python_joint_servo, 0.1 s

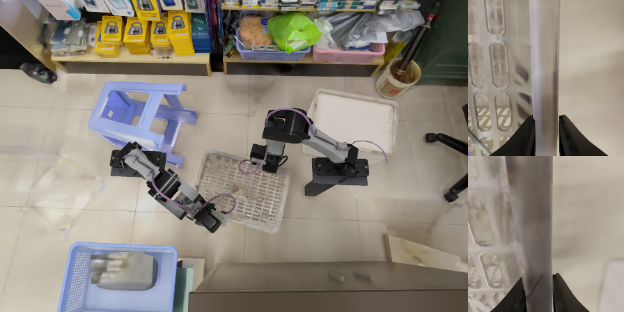R joints 77 146 47 10 1 0, 59 -149 249, 2 0 -100, 98 -22 2, 16. L joints -127 149 57 12 -7 -23, -185 118 250, 0 -21 -98, -97 22 -5, 16. Camera -284 -1 1507, 29 2 -96, 4 -100 -1
right.servo_j([1.351, 2.555, 0.816, 0.173, 0.024, -0.001])
right.gripper.move(0.016)
left.servo_j([-2.213, 2.602, 0.994, 0.201, -0.122, -0.405])
left.gripper.move(0.016)

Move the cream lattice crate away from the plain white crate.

right.servo_j([1.351, 2.603, 0.847, 0.178, 0.001, -0.048])
right.gripper.move(0.000)
left.servo_j([-2.217, 2.640, 1.038, 0.247, -0.122, -0.453])
left.gripper.move(0.000)
